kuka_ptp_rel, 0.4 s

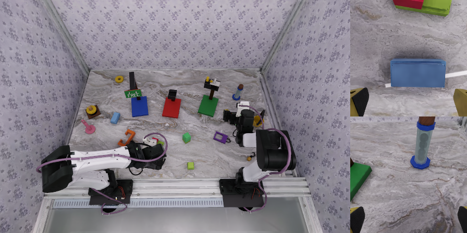R joints -3 88 21 41 2 -1, 379 -331 70, 89 -9 -45, -8 -100 4, 93. L joints -70 70 36 -46 -16 -56, 120 129 45, 31 -4 -95, -18 -98 -1, 86. Camera -169 -1 957, 50 0 -86, 0 -100 -1

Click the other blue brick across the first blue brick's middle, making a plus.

L: PTP_REL {A1 -0.11, A2 -0.03, A3 0.17, A4 -0.20, A5 -0.01, A6 -0.07}
L: GRIP(85.7)
